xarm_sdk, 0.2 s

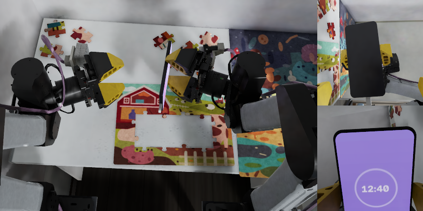R 325 -33 136, 34 93 -11, -13 -6 -99, 74. L 287 84 162, 41 -91 -6, 5 -4 100, 94. Camera -17 10 730, 39 -3 -92, 4 -100 5
right.set_servo_cartesian([325.0, -33.4, 136.3, -96.1, 5.5, -20.7])
right.set_gripper_position(663)
left.set_servo_cartesian([286.6, 84.0, 161.7, 93.4, 1.7, 24.4])
left.set_gripper_position(850)

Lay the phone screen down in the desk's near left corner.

right.set_servo_cartesian([329.8, -10.9, 160.5, -91.8, 1.4, -15.1])
right.set_gripper_position(556)
left.set_servo_cartesian([282.0, 75.8, 163.7, 91.3, 0.8, 20.4])
